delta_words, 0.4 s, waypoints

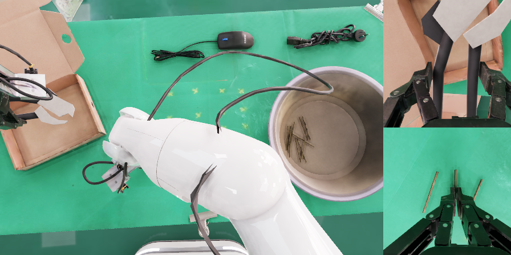R -111 937 59, -5 100 -3, -62 0 78, 4. L -395 776 171, -4 100 2, 14 2 -99, 64. Camera 953, 0 99 16, 100 0 0

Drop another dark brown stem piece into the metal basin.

R right 116 up 77 away 22 tipnear 1 cw 2 tipleft 1 close 4 L right 0 tipaway 0 close 41
